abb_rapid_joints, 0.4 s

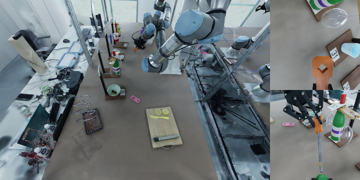R joints 16 -92 129 -36 82 21, 311 -150 269, 39 66 -64, 86 -51 0, 24. L joints -26 -155 -101 93 94 47, 401 16 274, 33 -40 -85, 74 -44 50, 22. Camera 403 1107 996, 1 -59 -80, -100 -4 2
T_ROB_R: MoveAbsJ [16.0,-92.4,129.1,-36.3,81.9,20.5], vmax, fine, tool0;
T_ROB_R: g_MoveTo 24.1;
T_ROB_L: MoveAbsJ [-26.3,-154.8,-100.6,93.4,94.1,47.0], vmax, fine, tool0;
T_ROB_L: g_MoveTo 21.6;

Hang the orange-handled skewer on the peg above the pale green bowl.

T_ROB_R: MoveAbsJ [16.3,-91.4,128.8,-36.9,82.3,20.5], vmax, fine, tool0;
T_ROB_R: g_MoveTo 0.5;
T_ROB_L: g_MoveTo 0.1;
